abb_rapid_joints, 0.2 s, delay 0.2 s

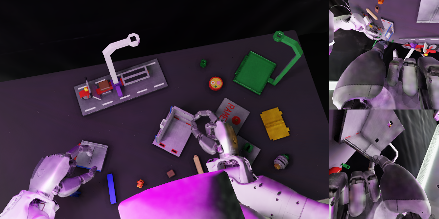R joints 10 -39 37 100 -94 -59 -13, 416 -110 93, 69 65 -32, -68 73 0, 4, tips -43 -88 194, -42 -98 194, -28 -77 98, -6 -78 91, 12 -85 82. L joints 127 -99 -67 123 -86 -18 5, 338 201 172, 16 -69 -70, 99 12 10, 30, tips -47 77 196, -46 115 196, -26 79 99, -6 81 93, 13 87 83. Camera 172 34 1059, 29 -6 -96, -21 -98 0
T_ROB_R: MoveAbsJ [10.2,-39.1,37.0,100.1,-94.0,-58.6,-12.5], vmax, fine, tool0;
T_ROB_R: g_MoveTo 4.5;
T_ROB_R: Set_thumb [-42.6,-87.7,194.4];
T_ROB_R: Set_index [-42.2,-97.7,193.5];
T_ROB_R: Set_middle [-28.0,-77.2,98.1];
T_ROB_R: Set_ring [-6.4,-77.7,91.5];
T_ROB_R: Set_little [12.3,-84.8,81.8];
T_ROB_L: MoveAbsJ [127.5,-98.6,-66.6,123.0,-86.2,-17.8,5.1], vmax, fine, tool0;
T_ROB_L: g_MoveTo 29.7;
T_ROB_L: Set_thumb [-47.2,77.5,196.1];
T_ROB_L: Set_index [-46.4,115.1,195.8];
T_ROB_L: Set_middle [-26.2,79.1,99.1];
T_ROB_L: Set_ring [-6.0,81.3,93.4];
T_ROB_L: Set_little [12.8,86.6,83.1];

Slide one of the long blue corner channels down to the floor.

T_ROB_R: g_MoveTo 0.0;
T_ROB_R: Set_thumb [-42.8,-87.3,194.6];
T_ROB_R: Set_index [-42.2,-97.8,193.6];
T_ROB_L: MoveAbsJ [120.1,-102.3,-48.5,112.5,-115.7,1.5,33.2], vmax, fine, tool0;
T_ROB_L: g_MoveTo 32.6;
T_ROB_L: Set_thumb [-47.1,77.6,196.1];
T_ROB_L: Set_index [-46.1,114.3,195.6];
